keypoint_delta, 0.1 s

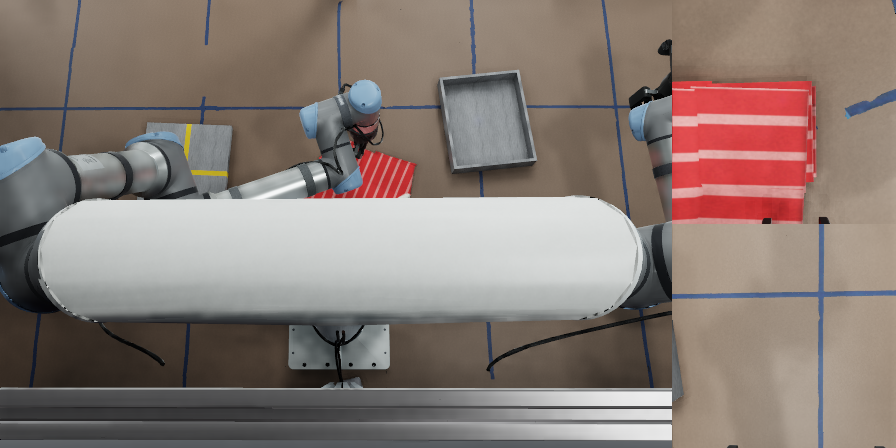R 753 1352 617, -2 100 -6, 100 2 -2, 89. L 56 1566 620, 0 100 0, 35 0 94, 35. Camera 1602, -1 97 24, 100 1 0

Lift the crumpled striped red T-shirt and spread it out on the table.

L500502500501500504498500496
